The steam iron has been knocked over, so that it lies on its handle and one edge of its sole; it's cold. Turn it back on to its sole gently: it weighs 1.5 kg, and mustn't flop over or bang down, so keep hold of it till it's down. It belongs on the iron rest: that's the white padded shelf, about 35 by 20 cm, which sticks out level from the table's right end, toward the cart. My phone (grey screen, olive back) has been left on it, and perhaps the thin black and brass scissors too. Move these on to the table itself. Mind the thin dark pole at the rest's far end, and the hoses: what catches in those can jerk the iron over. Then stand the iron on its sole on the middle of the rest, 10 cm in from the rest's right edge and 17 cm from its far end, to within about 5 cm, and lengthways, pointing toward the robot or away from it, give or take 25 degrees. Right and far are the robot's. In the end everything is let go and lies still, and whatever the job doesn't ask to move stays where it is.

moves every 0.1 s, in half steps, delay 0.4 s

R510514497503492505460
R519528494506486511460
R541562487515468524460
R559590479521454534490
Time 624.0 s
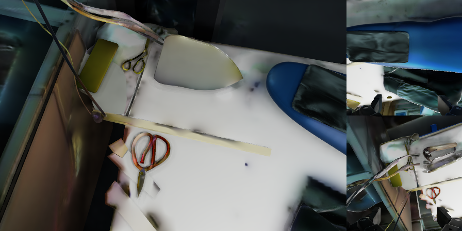C566 R488609421476588459587500450088 L652609334478588458589500453088

R579618473526440545466
R590634469530430552480
R598646467532424555494
R603650467534422559494
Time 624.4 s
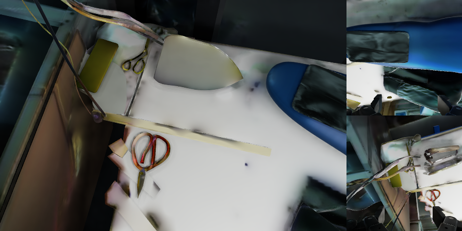C566 R490612420475588460589505456070 L652609334478588458589500453088

R605652466534420559500
R605654466535420561500
R607654467533420562500
R607656467533420562500
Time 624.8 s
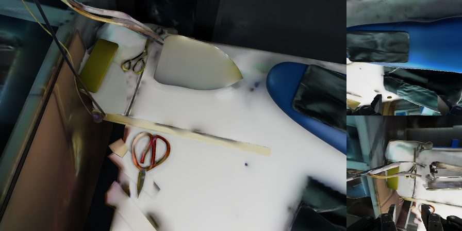C566 R501630416467587463594531488043 L652609334478588458589500453088

R603666472534420559500
R599674476534420559500
R584690487533424557500
R572702495532426555500
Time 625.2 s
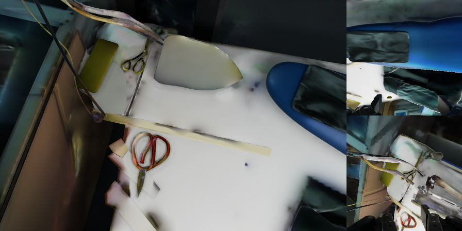C566 R512646412459583463584550519042 L652609334478588458589500453088

R556692504528434548500
R544680510526442543500
R533642514520456532500
R524610514514466526500
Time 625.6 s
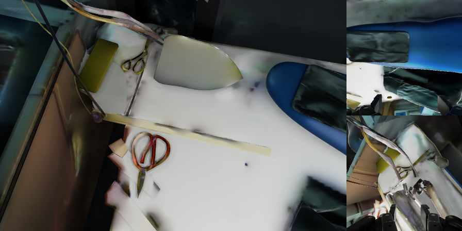C566 R523667408452578459558563551042 L652609334478588458589500453088

R516572512509478518500
R509542509506486511500
R506522506503494505500
R502510504
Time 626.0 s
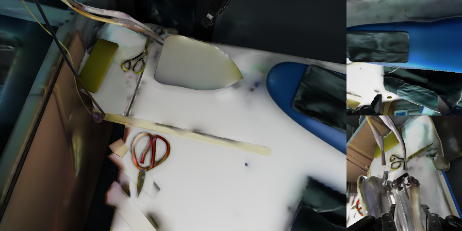C566 R529691408449573454529565571042 L652609334478588458589500453088

R501504502
hold
hold
hold
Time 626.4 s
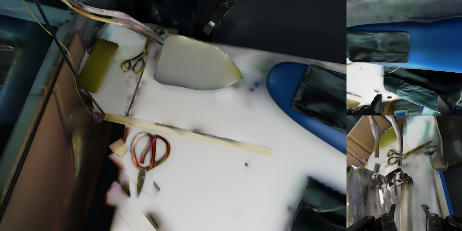C566 R530696409448571453522564573042 L652609334478588458589500453088

hold
R496514488496498502500
R490530478494496506500
R483544464492494507500
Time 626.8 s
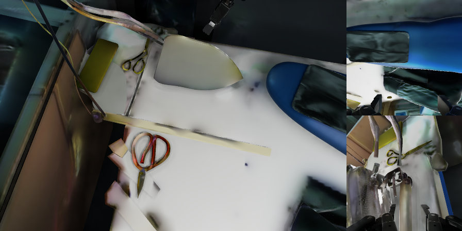C566 R530696409448571453522564573042 L652609334478588458589500453088

R476556456490494507500
R470558453491494505500
R467556456493496504500
R467550461495498503500
R468544465
